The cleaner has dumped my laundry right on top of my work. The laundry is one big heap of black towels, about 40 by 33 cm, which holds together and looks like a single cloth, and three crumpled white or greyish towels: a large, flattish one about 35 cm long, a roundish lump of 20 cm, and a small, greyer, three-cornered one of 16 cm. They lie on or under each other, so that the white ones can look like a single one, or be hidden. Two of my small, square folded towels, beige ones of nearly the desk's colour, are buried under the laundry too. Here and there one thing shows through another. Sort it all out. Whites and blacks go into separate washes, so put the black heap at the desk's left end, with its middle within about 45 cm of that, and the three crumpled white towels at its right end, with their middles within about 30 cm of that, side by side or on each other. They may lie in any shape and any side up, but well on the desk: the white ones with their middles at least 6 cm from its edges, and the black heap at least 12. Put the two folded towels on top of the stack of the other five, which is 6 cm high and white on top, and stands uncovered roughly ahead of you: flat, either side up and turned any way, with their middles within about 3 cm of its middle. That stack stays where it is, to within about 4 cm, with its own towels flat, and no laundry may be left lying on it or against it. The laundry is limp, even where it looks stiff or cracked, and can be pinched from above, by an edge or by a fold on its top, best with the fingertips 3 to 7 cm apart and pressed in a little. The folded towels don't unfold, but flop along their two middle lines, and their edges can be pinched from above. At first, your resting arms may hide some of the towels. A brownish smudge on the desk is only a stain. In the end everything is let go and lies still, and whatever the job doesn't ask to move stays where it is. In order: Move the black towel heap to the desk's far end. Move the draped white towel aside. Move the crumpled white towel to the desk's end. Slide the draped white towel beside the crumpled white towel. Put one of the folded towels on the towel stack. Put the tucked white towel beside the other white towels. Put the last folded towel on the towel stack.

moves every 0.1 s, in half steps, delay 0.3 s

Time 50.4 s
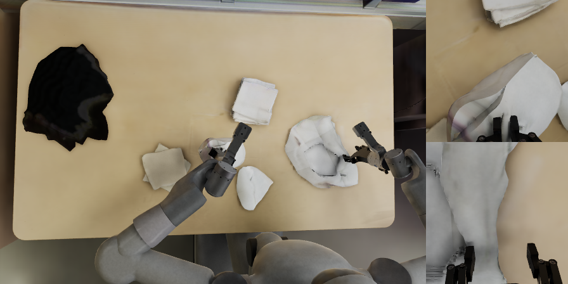C584 R672834249491598515585500553056e708743170 L536797251516594530588500453009e462735184

hold
hold
hold
hold
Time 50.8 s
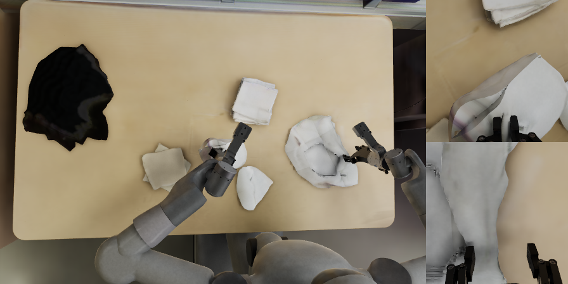C584 R672834249491598515585500553056e708743170 L536797251516594530588500453009e462735184

hold
hold
hold
hold
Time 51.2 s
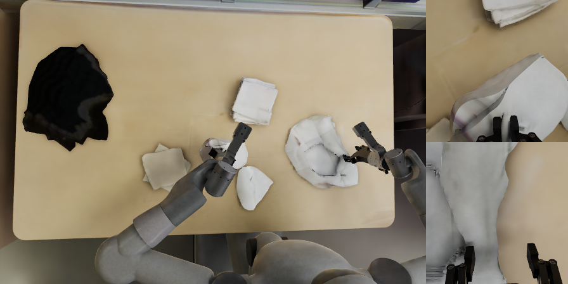C584 R672834249491598515585500553056e708743170 L536797251516594530588500453009e462735184

hold
hold
hold
hold
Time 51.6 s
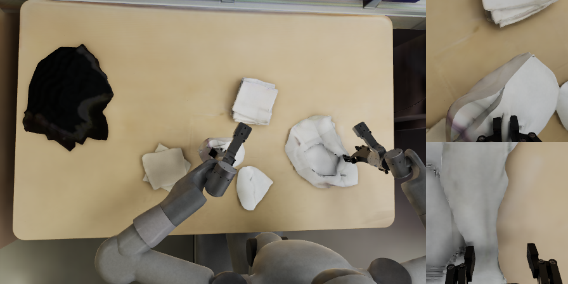C584 R672834249491598515585500553056e708743170 L536797251516594530588500453009e462735184

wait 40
R500506500
R500512500
R500518500
R498520498
R498520496
R498516496
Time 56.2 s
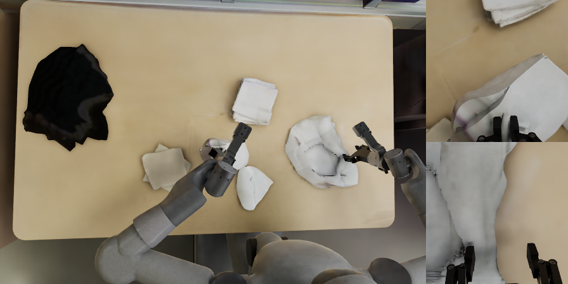C584 R672834249491598515585500553056e708744170 L536797251516594530588500453009e462735184

R498516496
R498518498e500494508
R498520496e499492510
R502512504
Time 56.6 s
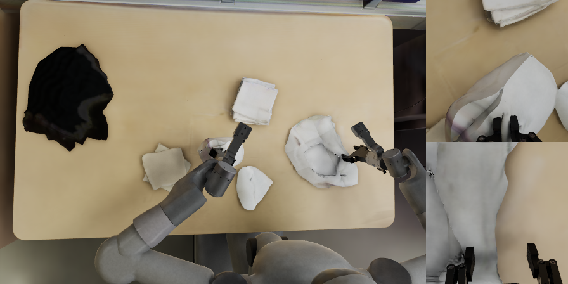C584 R672837249491598515585500553056e707745170 L536797251516594530588500453009e462735184

R502512504
R498516502
R498512500
R498514496
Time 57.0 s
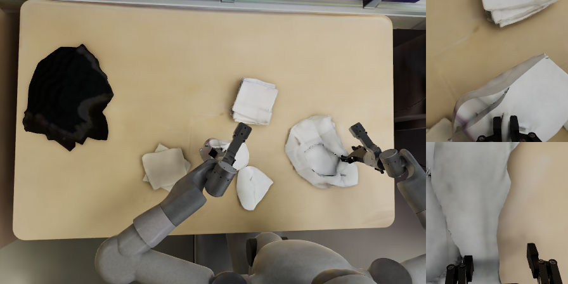C584 R672840249491598515585500553056e707744171 L536797251516594530588500453009e462735184

R498518496
R498520496
R498520496
R496520496
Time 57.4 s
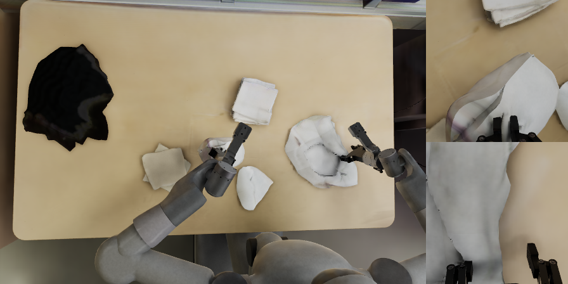C584 R672842249491598515585500552056e707745172 L536797251516594530588500453009e462735184

R496520496e499496510
R498516496e499492510
R500500500
R500500500500500500500
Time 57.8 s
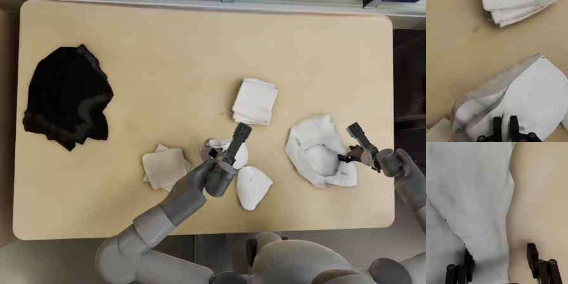C584 R672845249491598515585500552056e706746173 L536797251516594530588500453009e462735184

hold
hold
R500510496
R500516496
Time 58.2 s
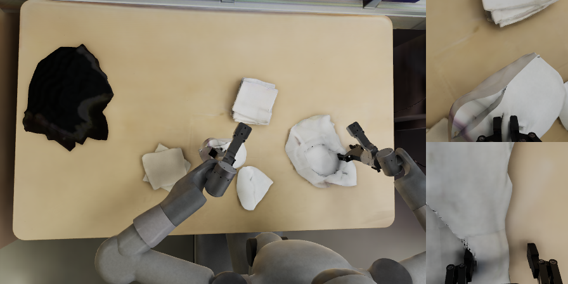C584 R672845250491598516585500552057e706745174 L536797251516594530588500453009e462735184

R500516496498500500460
R500514494498500500460
R508512494500500496460
R509512490498500496473
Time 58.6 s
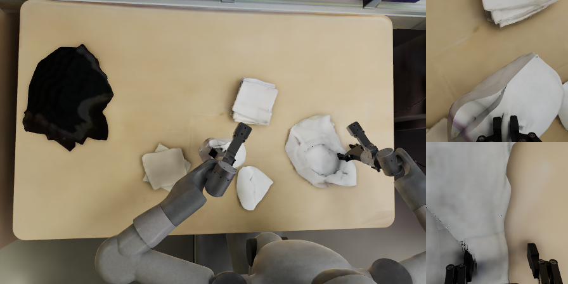C584 R671845250490598516585500552052e706745174 L536797251516594530588500453009e462735184

R507510490496500498487
R503508490496500500492
R502506492498500500492
R502506492498500500492
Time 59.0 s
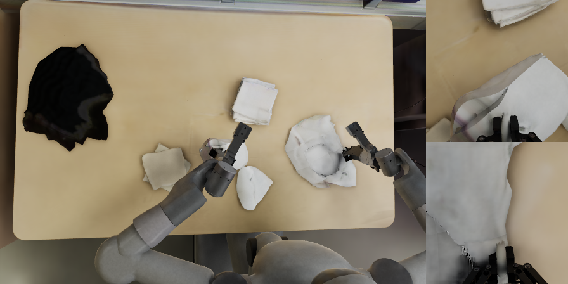C584 R672846251490598517585499552009e706745174 L536797251516594530588500453009e462735184

R502508492
R502508492
R502506492
R502506492
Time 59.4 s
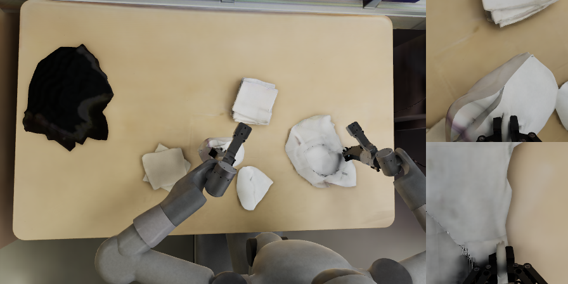C584 R672846251490598517585500552009e706745174 L536797251516594530588500453009e462735184

R502506492
R502506492
R502506492
R502506492
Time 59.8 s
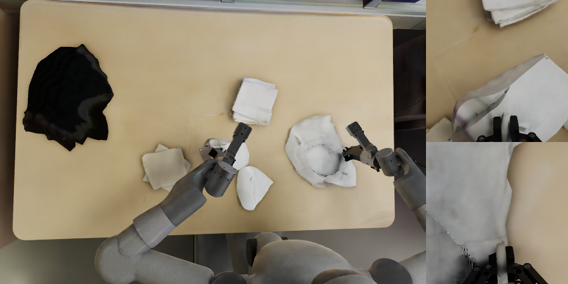C584 R672846251490598517585500552009e706745174 L536797251516594530588500453009e462735184

R502506492
R502506492
R502506492
R502506492
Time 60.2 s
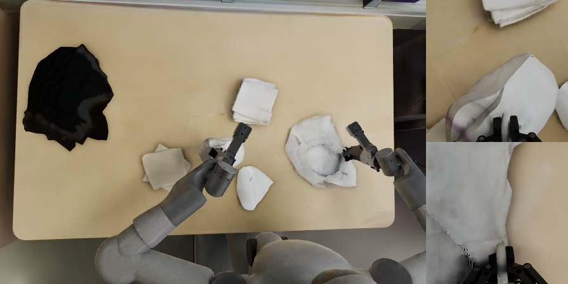C584 R672846251490598517585500552009e706745174 L536797251516594530588500453009e462735184

R502506492
R502506492
R502506492
R502506492
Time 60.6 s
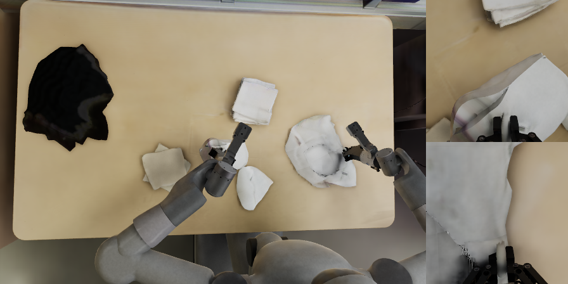C584 R672846251490598517585500552009e706745174 L536797251516594530588500453009e462735184

R502506492
R502506492
R502506492
R502506492
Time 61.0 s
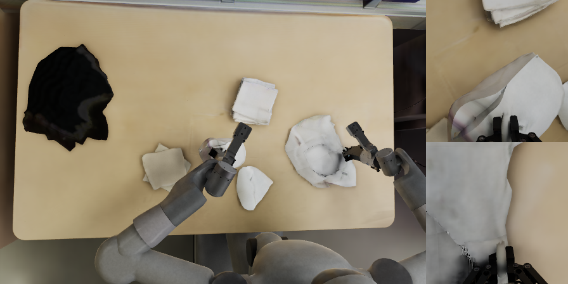C584 R672846251490598517585500552009e706745174 L536797251516594530588500453009e462735184

R502506492
R502506492
R502506492
R502506492
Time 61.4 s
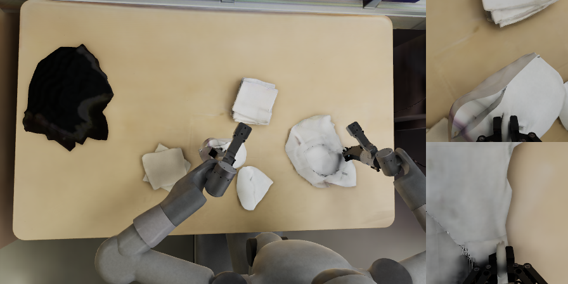C584 R672846251490598517585500552009e706745174 L536797251516594530588500453009e462735184

R502506492
R502506492
R502506492
R502506492
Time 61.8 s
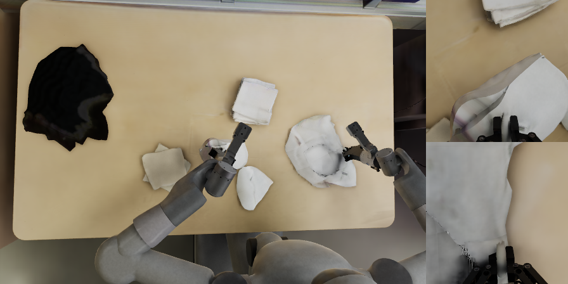C584 R672846251490598517585500552009e706745174 L536797251516594530588500453009e462735184

R502506492
R502506492
R502506492
R502506492
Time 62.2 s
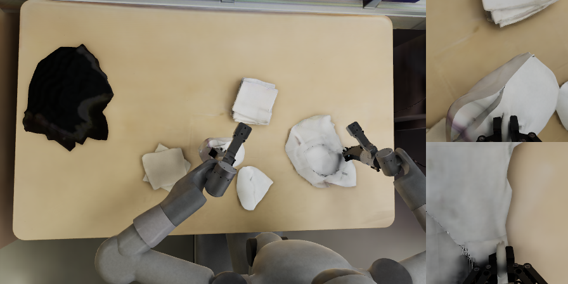C584 R672846251490598517585500552009e706745174 L536797251516594530588500453009e462735185

R502506492
R502506492
R502506492
R502506492
R502506492
R502506492
R502506492
R502506492
R502506492
R502506492
R502506492
R502506492
R502506492
R502506492
R502506492
R502506492
R502506492
R502506492
R502506492
R502506492
R502506492
R502506492
R502506492
R502506492
R502506492
R502506492
R502506492
R502506492
R502506492
R502506492
R502506492
R502506492
R502506492
R502506492
R502506492
R502506492
R502506492
R502506492
R502506492
R502506492
R502506492
R502506492
R502506492
R502506492
R502506492
R502506492
R502506492
R502506492
R502506492
R502506492
R502506492
R502506492
R502506492
R502506492
R502500492 L514500499500502498492
R504492494 L528500498500504498492
R506476498 L562498496500508496492
R508460508 L587498493500510496492
R516454529504502500492 L609498490502514494492e542494571
R525454544508506502492 L619498489502514492492e552490577
R538464562512510505492 L621496489502514492492
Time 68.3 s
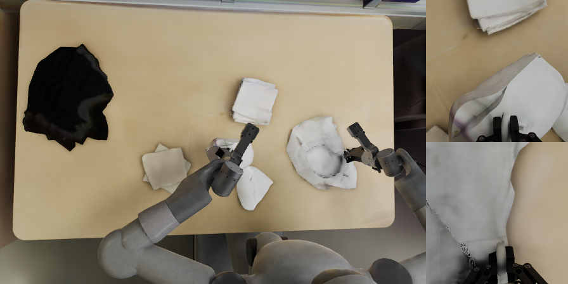C584 R672844249490598515585501552009e707744173 L545797250519594530587498450009e465736190

R548472575514512505492 L621500491500512492492
R551480583514512505492 L623506493497510488492
R547482587516512507492 L623510493495508484492
R549488589517514509492 L620514495493504482492
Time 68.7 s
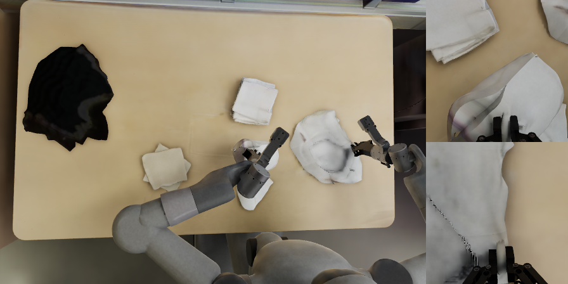C584 R679837257489597520588500548009e707742174 L569796249527592529582494443009e476736204

R549492589519516509492 L622514497491504479492
R549498589522516507492 L622516499491502477492
R545504587523516509492 L620518499489502477492
R541510583522514507492 L619524495489502479492
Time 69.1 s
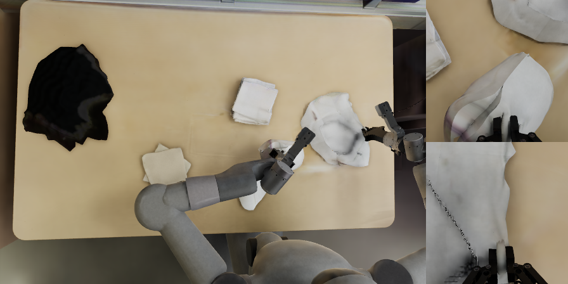C584 R689835274487594531592500540009e705745179 L593798248539589525578483439009e490741215

R540518576518512507492 L615528495489500479492
R530520566512508505492 L611536489489498479492e572566498
R525518558506504502492 L605544490487498479492e571568490
R513514543 L601546480485500479492
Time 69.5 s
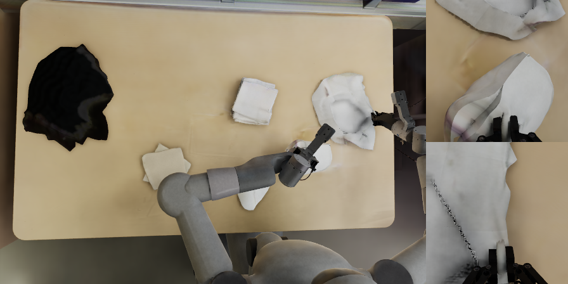C584 R700837290486588546595499530009e701749185 L618801248553583519573467440009e505750220

R504506532 L593546481489498481492
R499498518502500500540 L580546465489500485492
R497492510502500500540 L567548452489502489492
R498488506502500500539 L552546441492502492492
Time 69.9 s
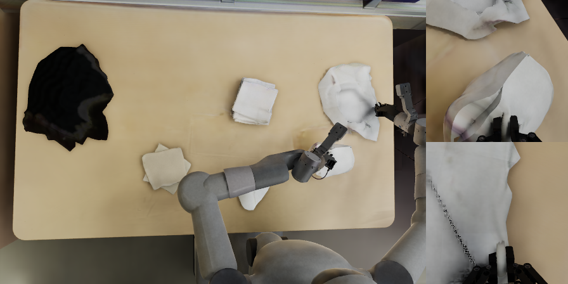C584 R705841299486586549596500527009e694753195 L639809246565575514567452444009e519760219

R500486504502500500519 L538548430492502496492
R502476498502500502507 L526544425492504500492
R502468494 L524530425494504498492
R509448481 L516526427494502498492e510536471
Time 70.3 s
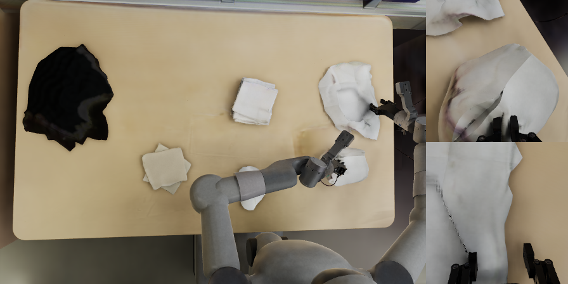C584 R705841300486586549596500527051e693753196 L652816237571570509563443446009e527767216

R510432471 L510526424494502500492e506538468
R514414463498510498500 L510518434494502500492
R510402461496518498500 L507516442
R500392466492530500500 L502514458496502500492
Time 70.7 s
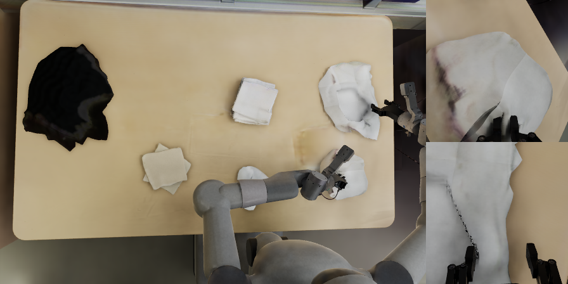C584 R705833297485586550596501527055e697750191 L656823223572569505561441447009e530773212

R496390468490542499500 L500512468
R487396477490540497500 L499506486
R487408479488538497500 L498504494
R487434489492528500500
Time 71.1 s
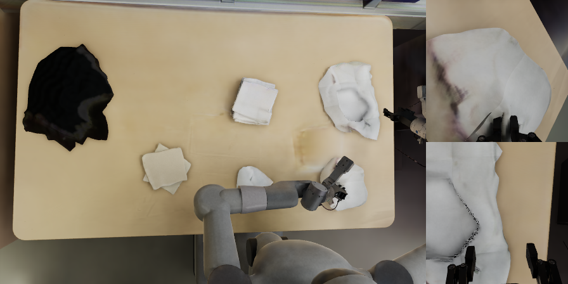C584 R707814289495589546600501508055e705743181 L657825213572569502560439448009e530777208

R484450493494520500500e501480510
R490470501500508500500e504476504
R504478506
R504490504
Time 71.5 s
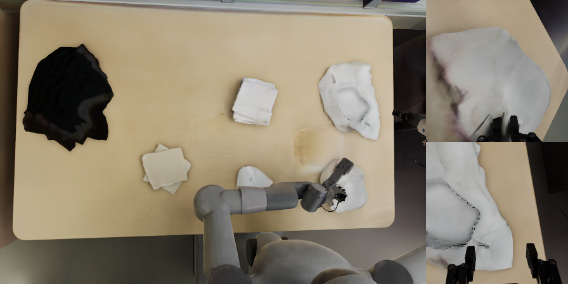C584 R705800285507592538599500483055e705742180 L658826212572569502560439448009e530778208

R500494502
R500496502
R500496502
R500496502
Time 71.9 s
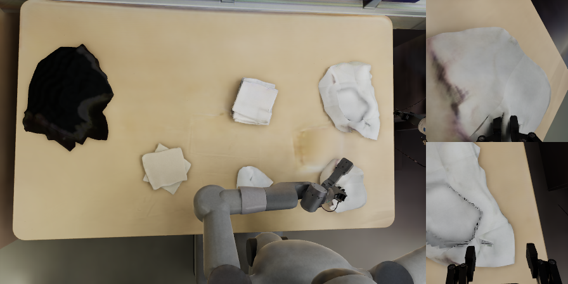C584 R704797285508592539598499481055e705740181 L657826212572569502560439449009e530778208

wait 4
L500496500500500500540
L500492500500500500540
L500490500500500500534
L502490502500500500514
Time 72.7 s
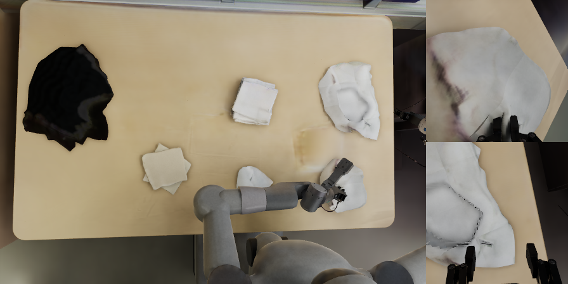C584 R704797285508592539598499481055e705740181 L657826212572569502560439448012e530778208

Re504484500 L492482504
Re504480500 L484476503
R488498495500498500500 L464458504
R471504488498494500500 L450444503
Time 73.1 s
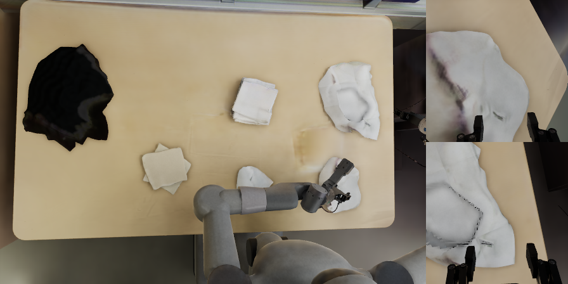C584 R704797285508592539598500481055e706739180 L657824211572569502560439449048e529777208

R440516470496486500500 L427442510502498500500
R416522459494480502500 L411448511504498502500
R397528446490476501500 L391470516506496506500
R389528443490474499500 L381484519506494508500e397488472
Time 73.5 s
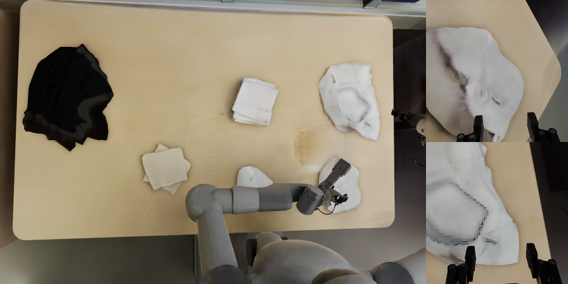C584 R700796284507592539599499485055e706737180 L649816211572570501560439449048e522776209

R381530441490472499500 L370496522505492510500e390486459
R381530439490472501500e500490502 L371500520506492508500
R379530439490472501500e497492512 L370502530505490510500
R381522445492472500500 L372502538505488510500
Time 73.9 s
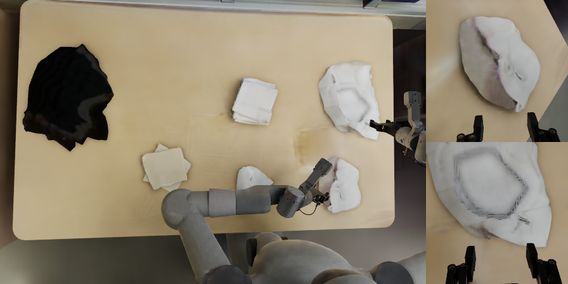C584 R679799275500593536600499502055e707737177 L626811214568573506565444449048e503772206

R377524445492472500500 L377500551505482510500
R373526440492472500500 L378502561505478510500e425460439
R373526440492470500500 L382500565503478510500e435460442
R375526441492470502500 L380504565503476512500
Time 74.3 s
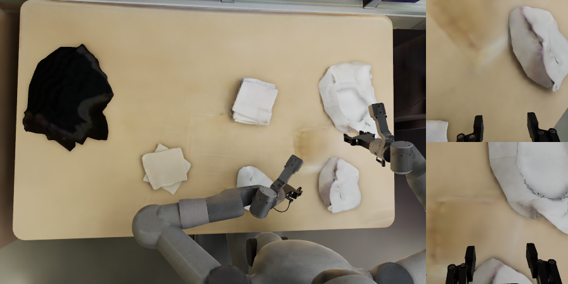C584 R656804264494595530598499521055e706737180 L600812220562577514572450452048e482764196

R375526439492468502500e468498560 L378502559503476512500
R376526437494468500500e462492566 L377502551501476512500
R379520443496466500500 L371500540499474512500
R379522441496466500500 L368500534499474512500
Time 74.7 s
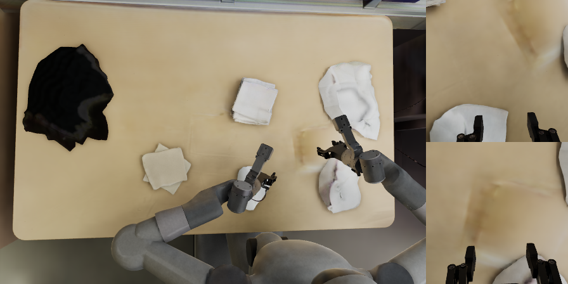C584 R631808253489596524592500540055e701741189 L576813233553581525583458464048e468755185

R385534439496466498500 L364502530499474512500
R387542439494466498500e427496576 L364502526497474512500
R403568442490470493500e420496573 L364502522497474512500
R422580457493474488500 L365502518497474512500
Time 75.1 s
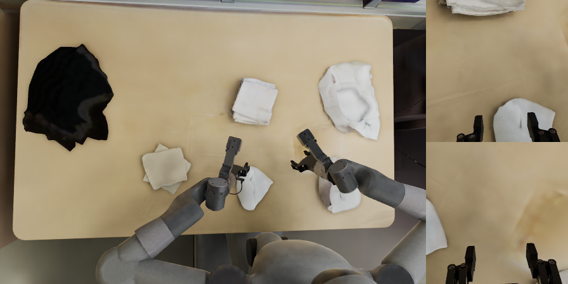C584 R607811243484597521580501560055e692743202 L550813240541585533591465479048e460743173

R438592460491478487500 L366502502495474512500
R450598461489482487500 L366502490495474510500
R472580468489488487500e440510529 L367502476493474510500
R486558473492490492500e457494523 L366504466493474512500
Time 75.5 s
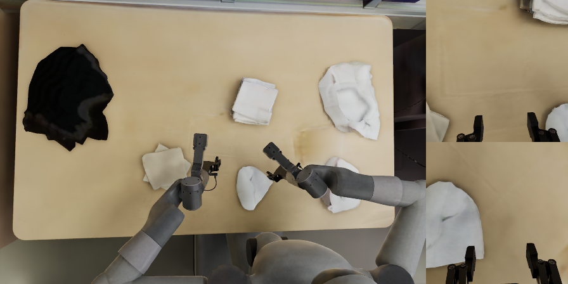C584 R587823234484598514567500574055e676746214 L523814244527589537596472497048e456732161

R502528494498496494500 L372512464493476510500
R512514497 L376520467491476510500e510448475
R514510499 L389546477489480509500e504476500
R514510499 L403568486489486509500
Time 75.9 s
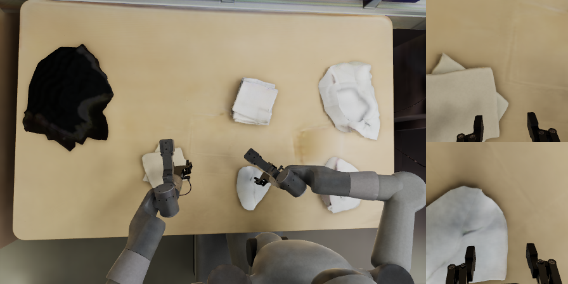C584 R580835229487599507561502579055e665751219 L497814239514592537596479515048e456721151

R514510499e495478510 L426584496492490506500
R514510499e495476510 L442592501492494504500
R510504503 L464572502494496502500
R506504498 L478548503496496502500
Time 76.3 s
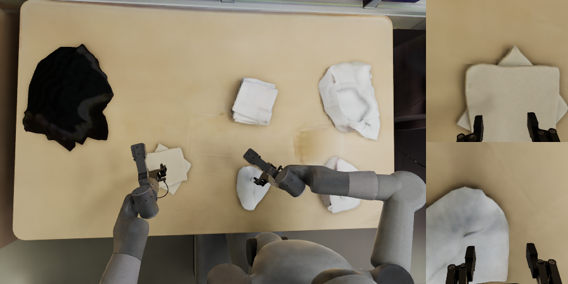C584 R580836229488599507561502579055e665750219 L475824235504594533595487528048e457717150

R504502498 L490522503
L498508500
hold
hold
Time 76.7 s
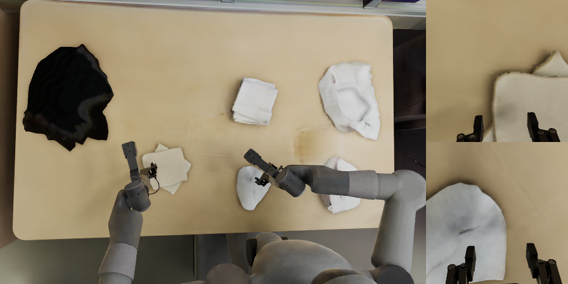C584 R581836229489599507561501579055e664748220 L467837236501596530594489532048e456725155

hold
hold
L498504504500504500500
L496508508500510500500
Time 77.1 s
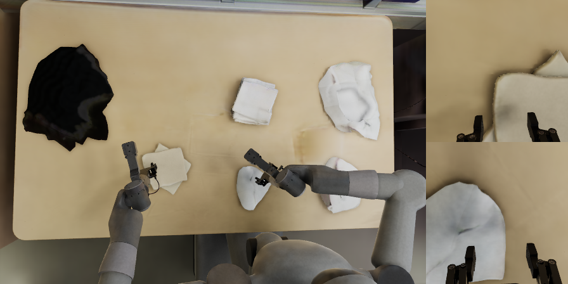C584 R581836229489599507561501579055e664747220 L467837236501596529594490532048e456725155

L495512510498510500500
L495510510500510500500
L497506514502510498500
L498504508
L500506506
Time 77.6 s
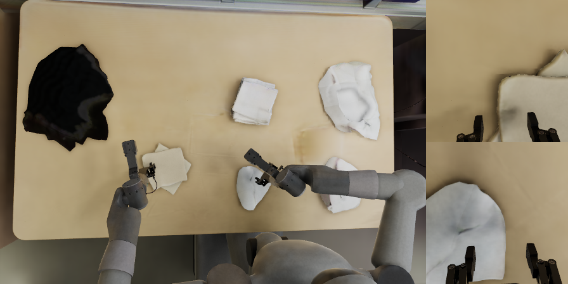C584 R581836229489599507561501579055e664747220 L466839237502596529596490526048e456727156

L502510506
L502514504
L502516502500502500500
L502516500
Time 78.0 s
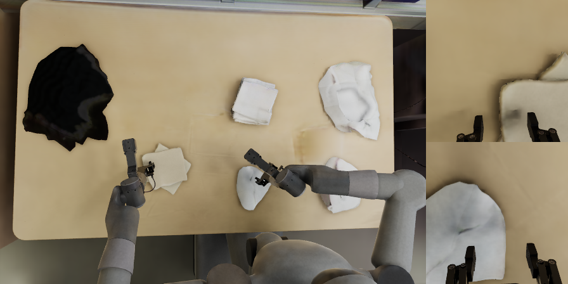C584 R581836229489599507561501579055e664747220 L465841238503596529597490523048e456728157

L504514502
L502514502
L502514500
L502516500
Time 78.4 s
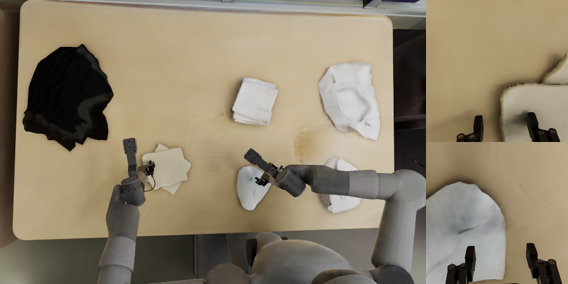C584 R581836229489599507561501579055e664747220 L465844238503596529597490522048e456730158

L500500500
L500500500
hold
hold
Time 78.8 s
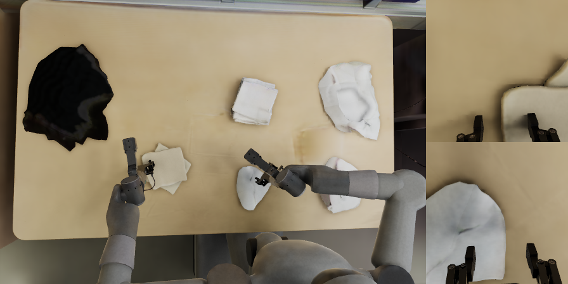C584 R581836229489599507561501579055e664747220 L464845239503595530597490522048e456731158

L500504500
L500508500
L502506500500500500460
L502506498500500500460
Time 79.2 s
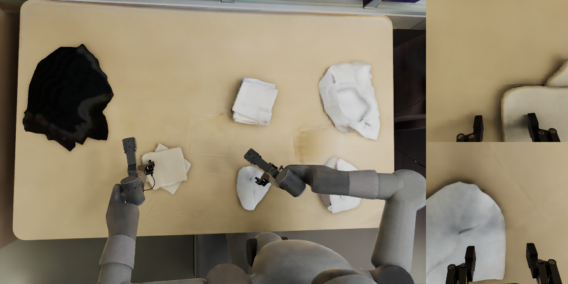C584 R581836229489599507561501579055e664747220 L464845239503595530597490522049e456732159

L496506496500500502462
L498504494498500502481
L500502496498500500491
L500502496500500500491
